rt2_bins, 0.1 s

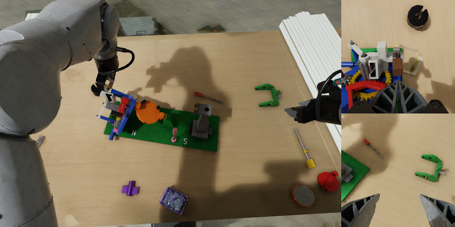R 371 -360 235, 54 19 -82, 34 -94 0, 50. L 533 186 180, 2 8 -100, 97 -22 0, 0. Camera 101 15 757, 46 -2 -89, -5 -100 0

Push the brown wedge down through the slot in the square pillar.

0 128 128 128 128 128 128 101 128 128 127 128 128 128 255
